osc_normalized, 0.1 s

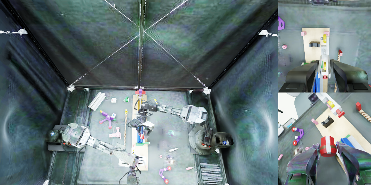R 4 -25 160, -79 6 -61, 42 77 -48, 30. L -151 31 186, 2 -2 -100, -3 100 -2, 21. Camera -208 17 1216, 45 -1 -89, 2 -100 2

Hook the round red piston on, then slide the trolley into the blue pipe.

[-0.019, 0.022, 0.002, 0.052, 0.010, 0.042, 1.00, 0.000, 0.000, 0.000, 0.000, 0.000, 0.000, 1.00]
